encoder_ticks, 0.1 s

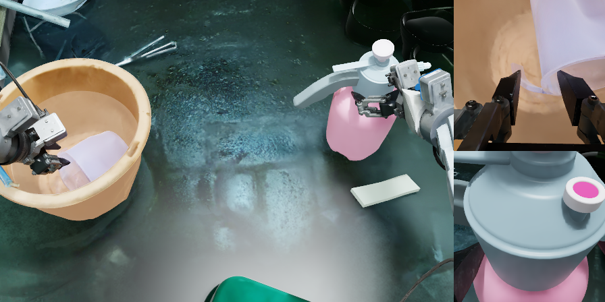R joints -23 63 5 41 18 -14 -27, 771 -327 225, 78 26 -57, 37 -93 8, 101. L joints 4 -47 49 -56 -29 24 37, 649 286 181, 37 -26 -89, -82 -54 -18, 36. Camera 95 -18 1179, 49 -1 -87, -3 -100 0
1789,2765,2104,2510,2256,1886,1744,101,2091,1509,2609,1411,1723,2327,2468,36

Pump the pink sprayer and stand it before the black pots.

1720,2712,2132,2648,2281,1831,1756,101,2092,1507,2609,1412,1723,2326,2468,0
